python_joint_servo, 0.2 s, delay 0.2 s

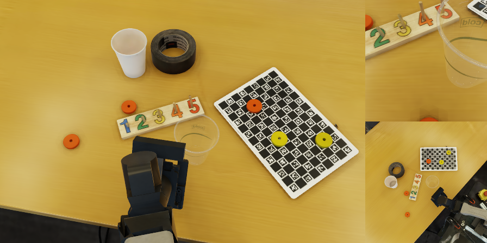R joints 14 94 55 -5 14 14, 404 69 28, 73 -6 -68, -10 -100 -1, 54. Camera 142 6 755, 50 4 -86, 6 -100 -1
arm.servo_j([0.243, 1.636, 0.953, -0.088, 0.239, 0.247])
arm.gripper.move(0.054)

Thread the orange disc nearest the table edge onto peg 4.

arm.servo_j([0.243, 1.664, 0.957, -0.093, 0.247, 0.252])
arm.gripper.move(0.053)
